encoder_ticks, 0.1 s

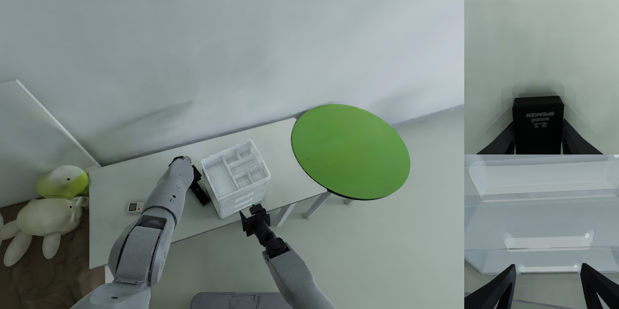R joints 12 -4 21 72 0 5 4, 464 -7 86, 81 40 -42, 42 -91 -4, 57. L joints 28 6 -10 -29 61 38 -33, 619 244 16, 13 -4 -99, 60 -79 11, 41. Torso joints -225. Base. Camera 159 61 998, 53 -1 -85, 0 -100 1
2186,2005,2286,2869,2050,2109,2095,57,2367,2112,1938,1722,2746,2480,1674,41,-225,0,0,2048

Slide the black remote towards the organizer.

2186,2005,2286,2869,2050,2109,2095,57,2362,2114,1938,1712,2746,2487,1674,31,-225,0,0,2048
